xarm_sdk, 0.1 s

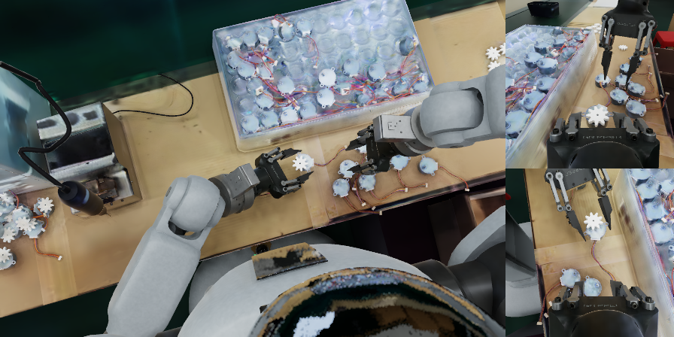R 247 -217 67, 7 35 -94, 98 -21 0, 42. L 267 -124 61, 20 -80 -57, -97 -24 -1, 50. Camera 97 34 1014, 19 -5 -98, -25 -97 0
right.set_servo_cartesian([246.7, -216.6, 67.3, -180.0, -20.7, 77.8])
right.set_gripper_position(347)
left.set_servo_cartesian([266.7, -124.4, 60.8, -179.2, -55.2, -77.0])
left.set_gripper_position(419)

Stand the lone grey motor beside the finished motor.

right.set_servo_cartesian([236.5, -248.2, 67.2, -180.1, -22.3, 74.3])
right.set_gripper_position(377)
left.set_servo_cartesian([252.0, -94.5, 66.6, -179.5, -55.1, -76.9])
left.set_gripper_position(302)
